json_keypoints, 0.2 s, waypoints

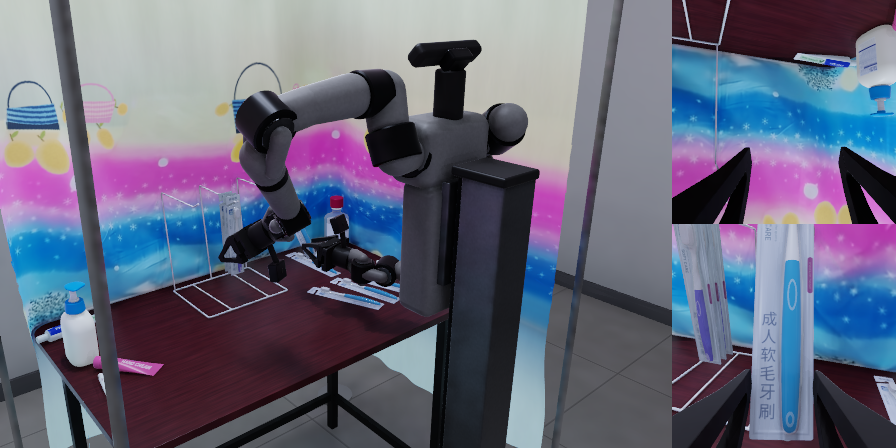R 416 17 171, 96 25 8, 25 -97 2, 39. L 353 298 242, 75 35 -57, -42 91 0, 55. Camera -844 991 811, 72 -61 -34, -65 -76 0
{"right": {"points": [300.6, -12.8, 160.9, 409.0, 46.0, 169.9, 423.8, -11.4, 171.2]}, "left": {"points": [263.4, 256.5, 310.2, 337.3, 332.1, 242.1, 368.6, 263.9, 241.8]}}

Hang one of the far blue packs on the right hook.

{"right": {"points": [302.5, -12.5, 156.7, 411.5, 44.0, 165.3, 425.1, -8.9, 166.4]}, "left": {"points": [263.6, 256.7, 310.4, 337.3, 332.7, 242.3, 369.1, 263.5, 242.0]}}
